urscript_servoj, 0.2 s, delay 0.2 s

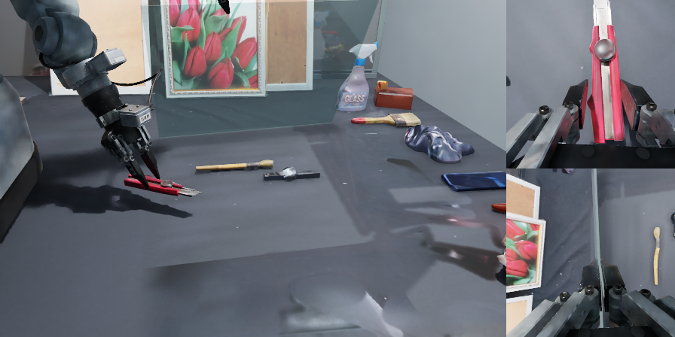R joints 0 88 -54 90 131 0 66, 443 260 348, 35 43 -83, 5 -90 -44, 3. L joints 64 -44 34 -102 -45 24 -26, 265 102 59, 42 -28 -87, -57 -82 -1, 33. Camera 352 -604 460, 14 86 -49, 99 -16 0
servoj([-0.0042, 1.5337, -0.9476, 1.5630, 2.2850, 0.0003, 1.1504]) # right
rq_move(247) # right
servoj([1.1137, -0.7621, 0.5912, -1.7773, -0.7846, 0.4268, -0.4535]) # left
rq_move(172) # left

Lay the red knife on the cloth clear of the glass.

rq_move(255) # right
servoj([1.1079, -0.6478, 0.7121, -1.7980, -0.6130, 0.3563, -0.2820]) # left
rq_move(255) # left
